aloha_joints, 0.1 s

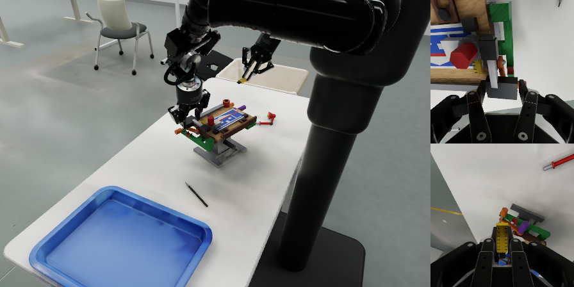R joints 81 -45 -27 102 51 -16 -7, 354 -138 213, 31 45 -84, -94 2 -33, 17. L joints -92 13 39 -70 35 -25 3, 412 147 156, 19 -25 -95, 36 92 -17, 54. Camera -76 807 677, 41 -69 -60, -86 -52 1
[-1.606, 0.219, 0.678, -1.215, 0.602, -0.440, 0.058, 0.62, 1.406, -0.781, -0.476, 1.775, 0.899, -0.279, -0.124, 0.19]

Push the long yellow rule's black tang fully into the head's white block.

[-1.608, 0.218, 0.679, -1.219, 0.600, -0.440, 0.066, 0.61, 1.406, -0.781, -0.476, 1.775, 0.899, -0.279, -0.124, 0.00]
